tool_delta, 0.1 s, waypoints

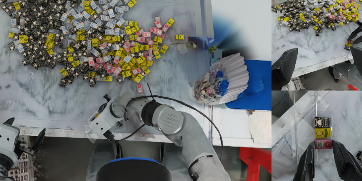R -99 1052 116, -44 90 -5, -65 -28 71, 26. L -281 879 66, 29 58 76, 94 -2 -34, 82. Camera 1076, 0 98 18, 100 0 0

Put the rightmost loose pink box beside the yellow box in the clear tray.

R498500500501500500490 L500500500500500500500
